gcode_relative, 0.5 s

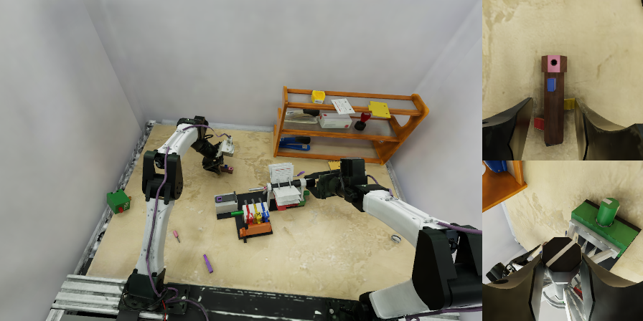R 397 -171 110, 64 26 -72, -70 -18 -69, 38. L 493 174 31, -3 -68 -73, -100 9 -4, 46. Camera -83 53 819, 62 4 -79, 8 -100 2

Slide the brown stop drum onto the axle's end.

T1 G91 G1 X0.0 Y0.0 Z0.0 A0.0 B0.0 C0.0 S23.4
T2 G91 G1 X-2.4 Y-7.5 Z-9.3 A-0.1 B0.7 C0.4 S45.6
